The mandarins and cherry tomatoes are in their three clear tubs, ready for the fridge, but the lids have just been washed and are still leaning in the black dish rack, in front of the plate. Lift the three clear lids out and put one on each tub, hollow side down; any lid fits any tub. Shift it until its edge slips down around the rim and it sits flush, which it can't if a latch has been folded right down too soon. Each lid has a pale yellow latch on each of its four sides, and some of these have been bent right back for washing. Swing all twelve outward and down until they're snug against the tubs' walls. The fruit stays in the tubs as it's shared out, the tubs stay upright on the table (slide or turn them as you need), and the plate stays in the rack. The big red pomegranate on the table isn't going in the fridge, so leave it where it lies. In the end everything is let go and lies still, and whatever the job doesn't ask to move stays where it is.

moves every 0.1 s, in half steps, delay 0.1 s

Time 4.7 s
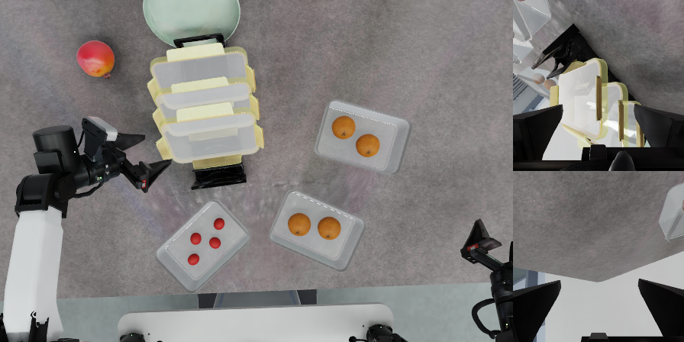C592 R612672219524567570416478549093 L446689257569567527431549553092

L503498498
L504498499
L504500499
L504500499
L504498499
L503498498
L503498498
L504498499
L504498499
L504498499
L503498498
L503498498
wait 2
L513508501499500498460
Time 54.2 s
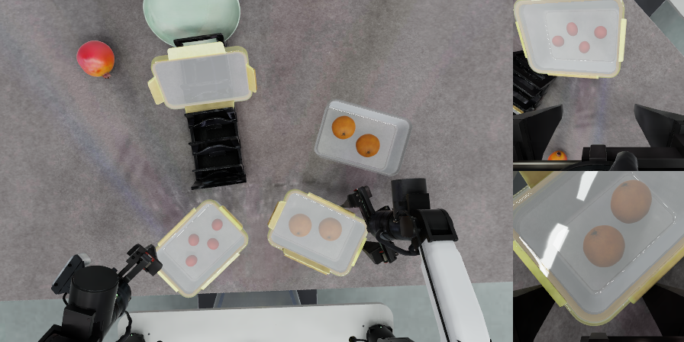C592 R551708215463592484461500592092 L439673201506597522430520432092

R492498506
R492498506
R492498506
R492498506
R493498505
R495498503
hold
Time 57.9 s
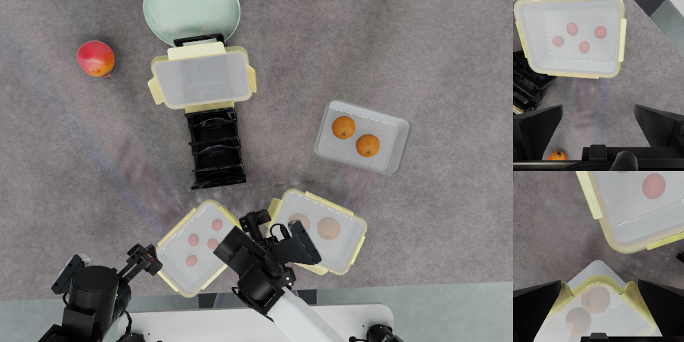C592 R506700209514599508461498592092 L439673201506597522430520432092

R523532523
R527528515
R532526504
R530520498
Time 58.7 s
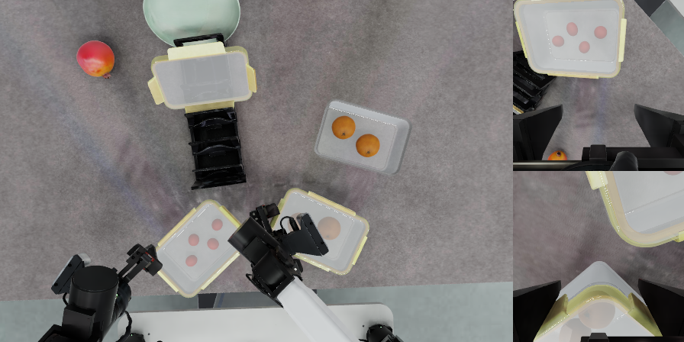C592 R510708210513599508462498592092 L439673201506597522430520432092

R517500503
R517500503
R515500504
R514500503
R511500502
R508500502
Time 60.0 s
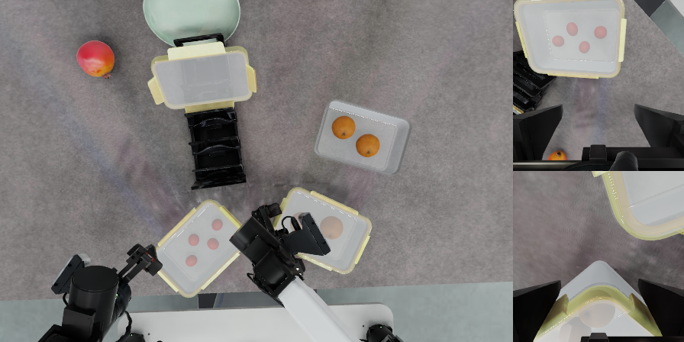C592 R512708211515599508461498592092 L439673201506597522430520432092

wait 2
R499496498
R493492497
R483476493
R472462491
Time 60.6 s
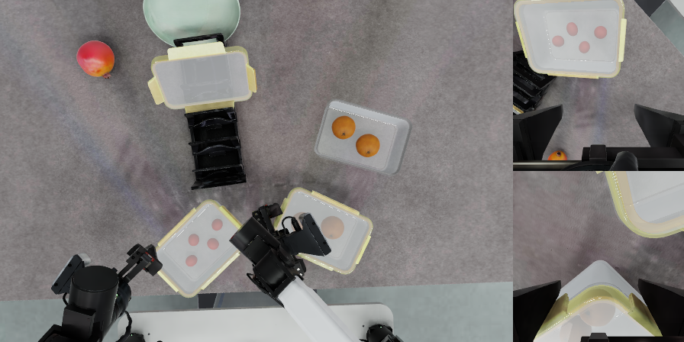C592 R512706210517598508460499592092 L439673201506597522430520432092

R472438491
R477422492498502504500
R485418510497500514500
R487426526499494523500
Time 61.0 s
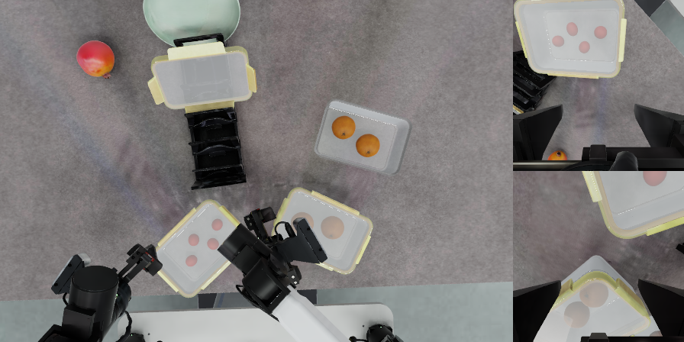C592 R508693211515598509460497592092 L439673201506597522430520432092

R485440552503484537500
R482452569509476545500
R478454584517468549500
R474454589525464551500
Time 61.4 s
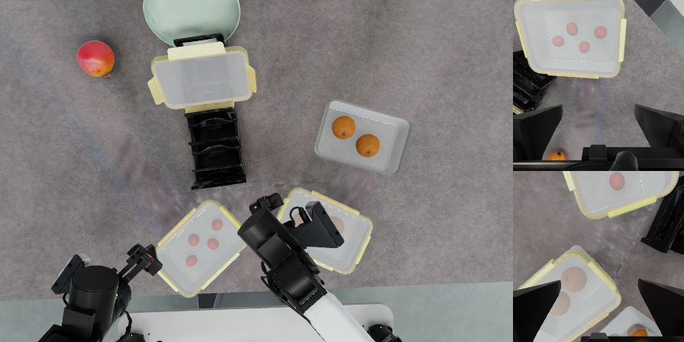C592 R508684223492599514454484587092 L439673201506597522430520432092

R474452589533458548500
R474452589541456545500
R472454590549454539500
R471456591554452536500
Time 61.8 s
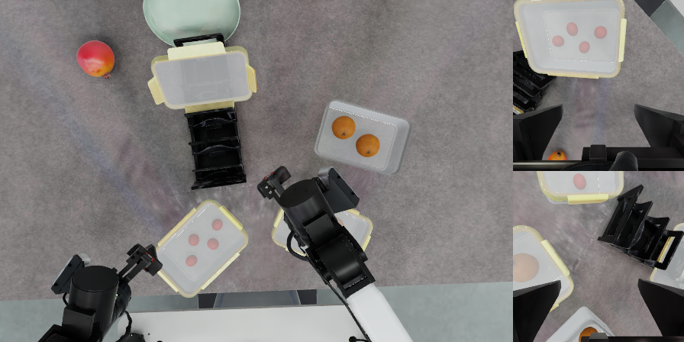C592 R507677239464589529443455569092 L439673201506597522430520432092

R473466594560452531500
R474474596565452528500
R473486594572450523500
R473494594577450520500
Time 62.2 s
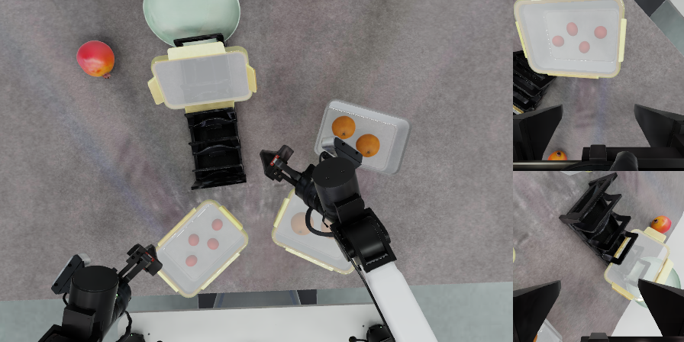C592 R506676255443570544438429533092 L439673201506597522430520432092

R474500593582450514500
R476496592587452510500
R477494589592454507500
R479494585593456504500
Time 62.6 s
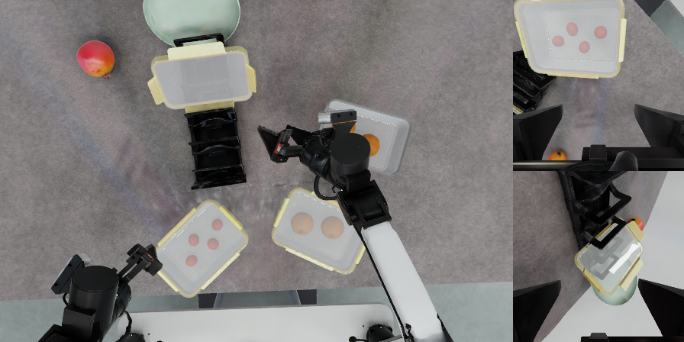C592 R504681272428544554439423482092 L439673201506597522430520432092

R476496575588460500500
R473492567581464497500
R466492553565472499500
R464500539549478500500
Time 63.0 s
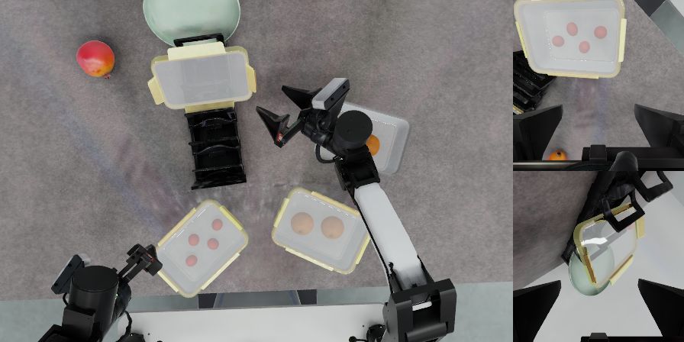C592 R503686285420525555443438445092 L439673201506597522430520432092

R463506523531484503500
R462506512519488504500
R468498503512490504500
R474492501509492503500
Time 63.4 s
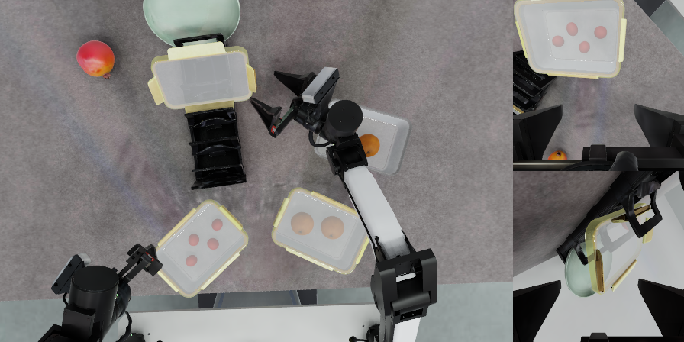C592 R498691290417518553446447435092 L439673201506597522430520432092

R480486499509492503500
R487486499509492503500
R489486495509492503500
R489488495507492503500
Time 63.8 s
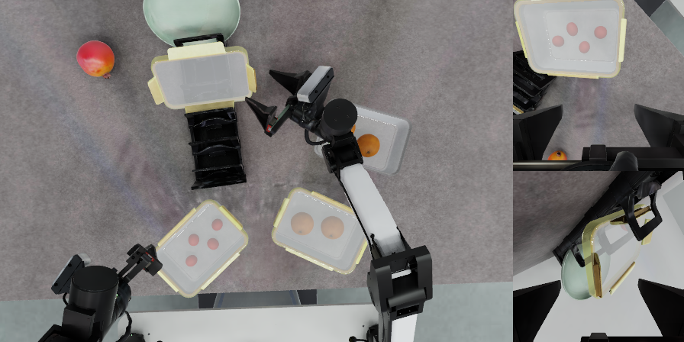C592 R497691291417518553446447434092 L439673201506597522430520432092

R489486495507494503500
R489486495507494503500
R489488495508492504500
R488486494508492504500
R489486495508492504500
R489486495507494503500
R489486495507494503500
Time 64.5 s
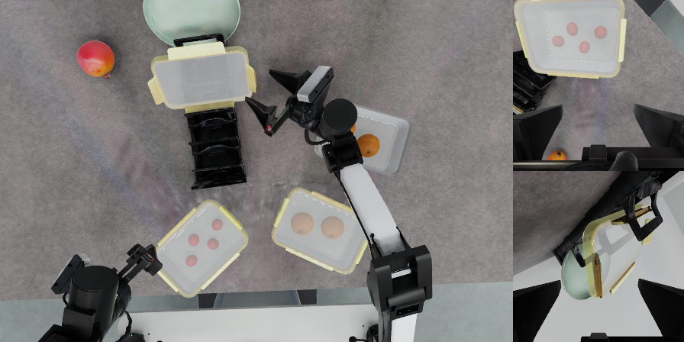C592 R497691291417518553446447434092 L439673201506597522430520432092

R488486494507494503500
R488486494507492503500
R488486494507492503500
R488486494508492504500
R488484494508492504500
R489484495509492503500
R488486494507492503500
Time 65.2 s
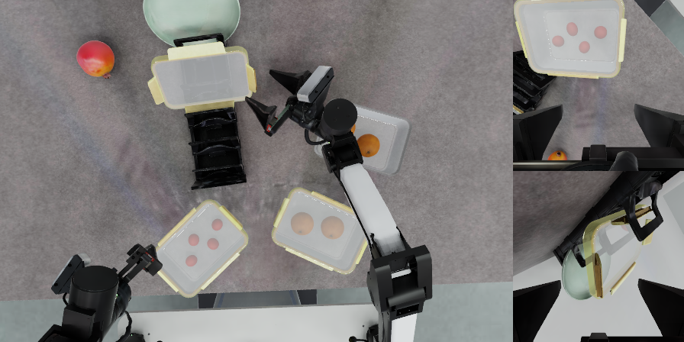C592 R497691291417518553446448434092 L439673201506597522430520432092

R488486494507492503500
R488486494507494503500
R488484494508494504500
R488484494508492504500
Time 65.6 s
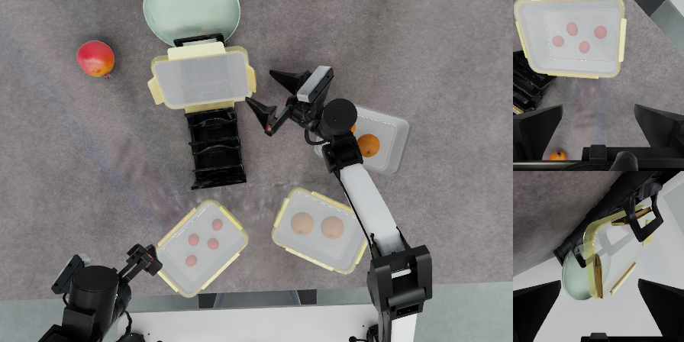C592 R497691291417518553446447434092 L439673201506597522430520432092

R488484494508492504500
R488486494507492503500
R488486494507492503500
R488486494507492503500
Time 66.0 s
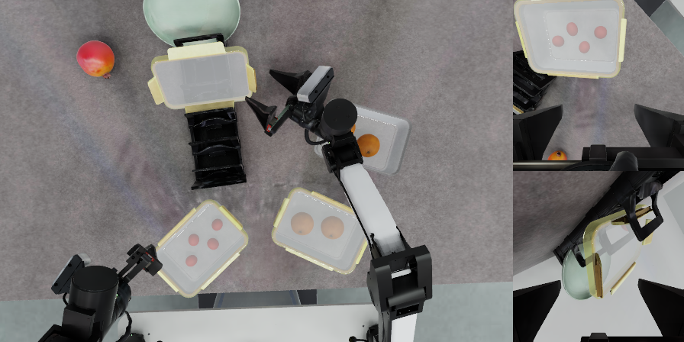C592 R497691291417518553446448434092 L439673201506597522430520432092

R488484494508492504500
R489484495508492504500
R488484494508492504500
R488484494508492504500
R480486502508492504460
R468486510508492504460
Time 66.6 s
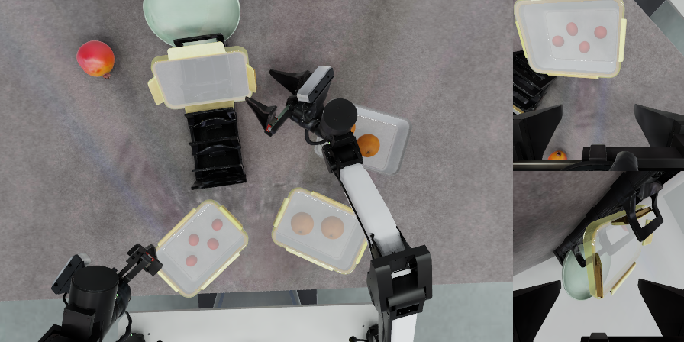C592 R497691291417518553446448434086 L439673201506597522430520432092

R462486509508490504460
R462486505508490504460
R468486500506490505460
R476488500506492505468
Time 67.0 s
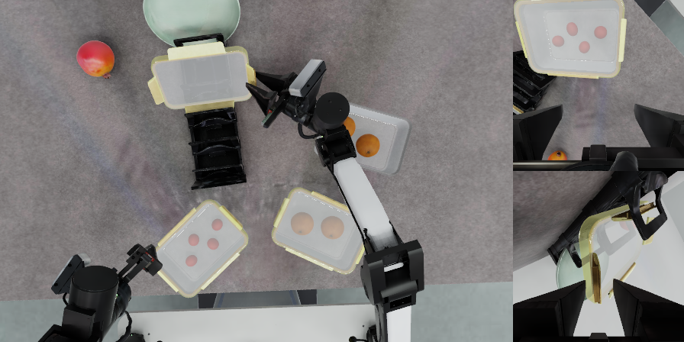C592 R492690293416516552448449432024 L439673201506597522430520432092

R483488500506492505485
R482486495506492505492
R484486494505492504493
R485486493505492504493
